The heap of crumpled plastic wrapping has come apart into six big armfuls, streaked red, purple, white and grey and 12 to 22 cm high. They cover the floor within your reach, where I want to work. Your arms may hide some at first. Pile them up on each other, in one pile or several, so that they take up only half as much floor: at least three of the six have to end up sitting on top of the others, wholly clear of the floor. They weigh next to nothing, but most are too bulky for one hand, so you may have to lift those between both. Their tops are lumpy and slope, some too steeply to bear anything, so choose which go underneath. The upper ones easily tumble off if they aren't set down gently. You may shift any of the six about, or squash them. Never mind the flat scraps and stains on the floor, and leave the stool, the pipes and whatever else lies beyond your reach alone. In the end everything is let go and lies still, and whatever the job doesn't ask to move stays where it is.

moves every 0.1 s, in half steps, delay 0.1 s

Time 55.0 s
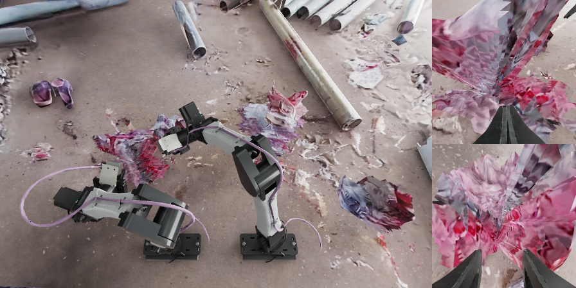C557 R445680360415551487455443569032 L422679342516544589598506480000

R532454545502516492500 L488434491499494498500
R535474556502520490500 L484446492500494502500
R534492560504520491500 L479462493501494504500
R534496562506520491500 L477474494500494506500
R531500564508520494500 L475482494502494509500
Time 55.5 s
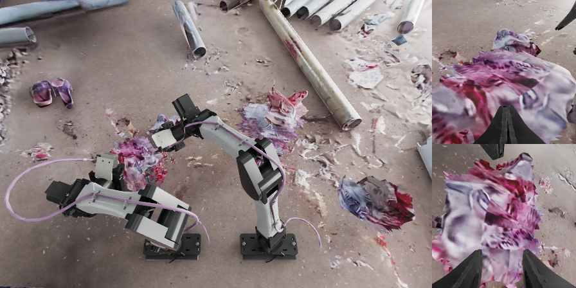C557 R445673357416551483453446570032 L424672342519544588598500479000

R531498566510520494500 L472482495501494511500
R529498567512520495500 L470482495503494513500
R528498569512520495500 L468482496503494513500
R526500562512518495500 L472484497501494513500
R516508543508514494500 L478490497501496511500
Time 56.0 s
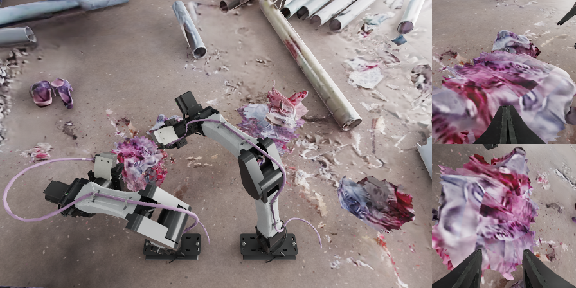C557 R448671363415552489457444571032 L423670342517543589598502480000

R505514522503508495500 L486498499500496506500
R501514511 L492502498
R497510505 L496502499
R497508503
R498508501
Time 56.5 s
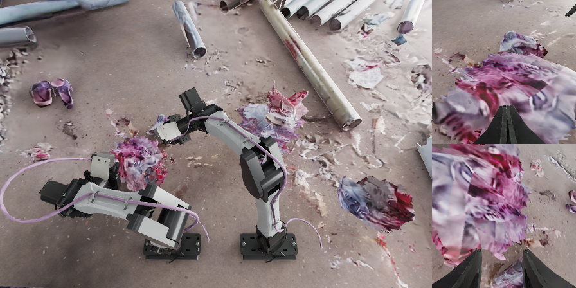C557 R450672366416554494458444571032 L421669342514543589598506482000

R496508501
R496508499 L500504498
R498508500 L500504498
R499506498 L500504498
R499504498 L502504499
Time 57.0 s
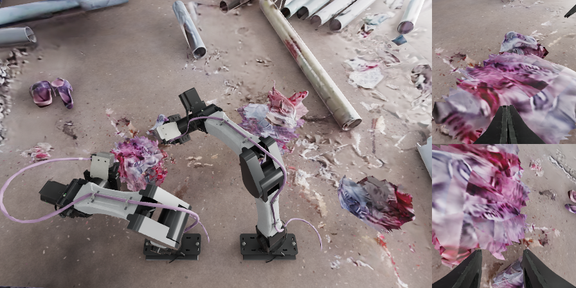C557 R449672367416554494459443571032 L421669342514543589598506482000

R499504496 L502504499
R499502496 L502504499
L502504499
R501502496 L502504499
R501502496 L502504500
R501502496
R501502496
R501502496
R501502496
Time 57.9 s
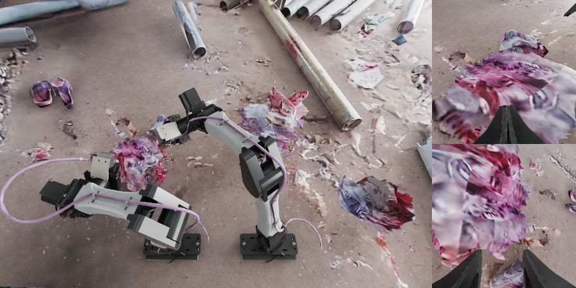C557 R449673367416554494459444572032 L421670341514543589598505482000

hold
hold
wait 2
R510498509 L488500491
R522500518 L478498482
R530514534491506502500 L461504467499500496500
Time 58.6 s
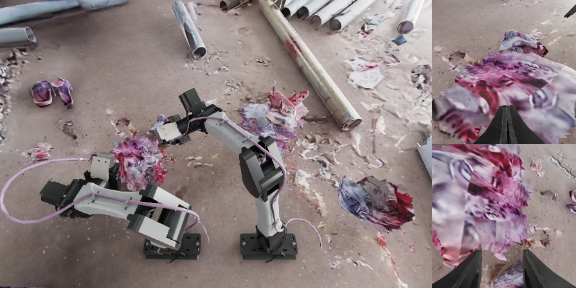C557 R449673366416554492458444572032 L420670340513544589598504483000

R537528549481514501500 L447504456500498492500
R529558559459528506468 L446532460498506485500
R516578560440540510468 L456558468497514481500
R496590549427542511488 L474580496500526475500
R481584543423544512500 L488586514503532472500
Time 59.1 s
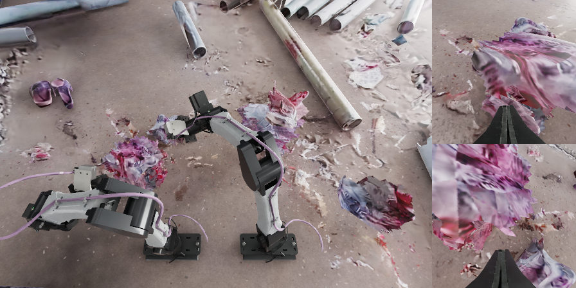C557 R454686374414551493472466590000 L408680334520544587598492482000

R467572531439534513500 L501584527506530477500
R462564521453526515500 L508580533509524482500
R465554518474516512500 L515566531507514489500
R466548512489510510500 L510558525507508496500
R471534509498504508500 L507546520506502500500
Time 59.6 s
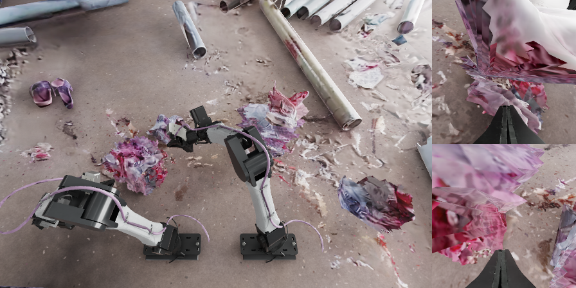C557 R449703377411545492489496599000 L409696338537540584593481468000

R479524509502504507500 L504538517507500498500
R486512513505502505500 L500524515505498495500
R493504511505502503500 L499512512506498493500
R496500509 L500504508506498493500
R496500507 L502502507504498491500
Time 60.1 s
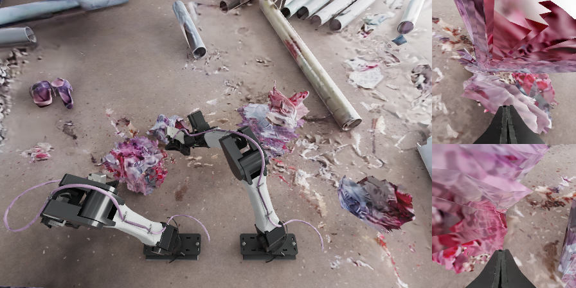C557 R447706377410543492490496599000 L409701339536541584593485467000

R496500507 L504502507505498489500
R496502507 L504500507505498489500
R497502505 L505500505504498491500
R497502503 L503498503502498492500
R499500504 L504496501
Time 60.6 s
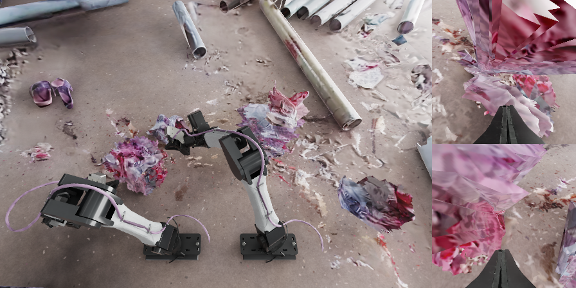C557 R447706378410542493490495599000 L409701340537538585593483468000

L504498501
L504500499
hold
hold
hold
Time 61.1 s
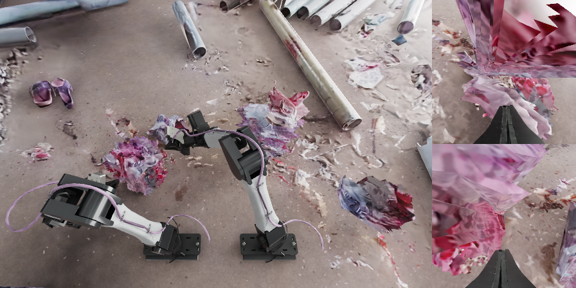C557 R447706378410542493490495599000 L409701340537537585593481468000

hold
R494500499 L505500505
R490498491500502500500 L510500511500502502500
R482498483 L516500518
R475498475 L516498525502502507500
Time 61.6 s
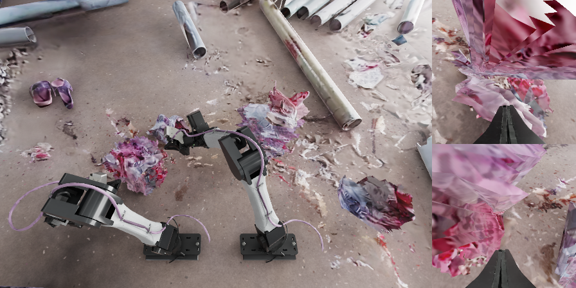C557 R445706377410543494490494599000 L412702341540537584591476467000

R476498471 L512494526503500511500
R480494474 L506490526505498514500
R496490476502506500500 L492486525505500514500
R504488468502508500500 L485488525503504511500
R512486452504512501500 L478488531504508507500
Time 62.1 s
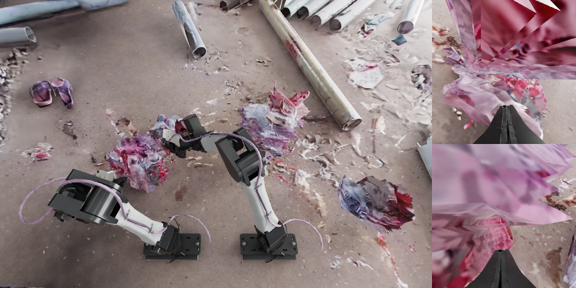C557 R444708376410543499495493600000 L415703345540537584591476467000

R515482442504514501500 L474490537503512505500
R512480435503516503500 L478494538502514500500
R509478440505518503500 L487494536501514496500
R506476442507518504500 L497492536499514496500
R504476441507518504500 L501492537500516494500
